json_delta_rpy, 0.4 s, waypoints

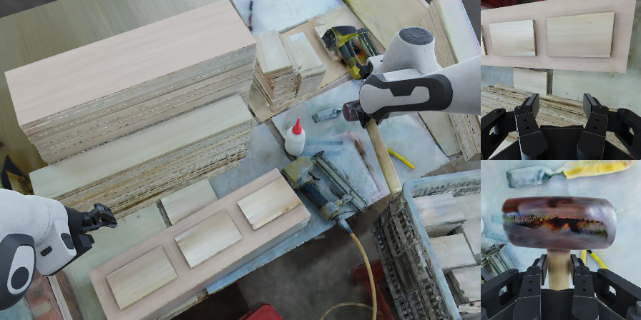R 659 -475 154, 0 0 -100, -6 -100 0, 28. L 493 269 269, 14 -31 -94, -24 91 -34, 55. Camera 156 48 1097, 45 -13 -88, -27 -96 0

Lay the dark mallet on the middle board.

{"right": {"position": {"x": -77.7, "y": 132.6, "z": 27.2}, "rotation": {"roll": 0.1, "pitch": -0.1, "yaw": -17.8}, "grip": 0.00}, "left": {"rotation": {"roll": 0.1, "pitch": 0.1, "yaw": 0.1}}}
